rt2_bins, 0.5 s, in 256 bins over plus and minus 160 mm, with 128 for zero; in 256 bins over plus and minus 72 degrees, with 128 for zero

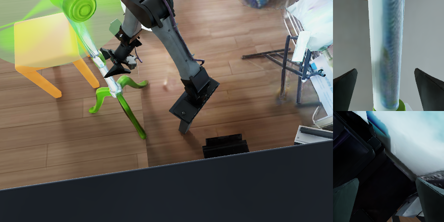R 279 -254 319, 85 1 -53, 1 -100 0, 87. L -424 187 -29, -23 -79 -56, 96 -29 2, 86. Camera 91 -3 698, -21 27 -94, 79 61 0

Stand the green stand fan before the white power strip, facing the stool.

0 128 128 128 128 128 128 0 128 128 128 127 128 128 125
